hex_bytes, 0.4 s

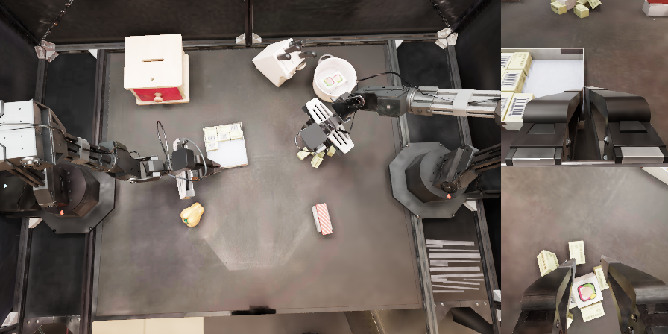R 150 858 253, -41 89 -20, -61 -10 78, 27. L -88 890 196, 90 42 14, 15 -1 -99, 1. Camera 917, 0 98 22, 100 0 0

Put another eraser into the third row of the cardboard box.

7EE7EA7F98077FD7F3917800800800800800800FFF
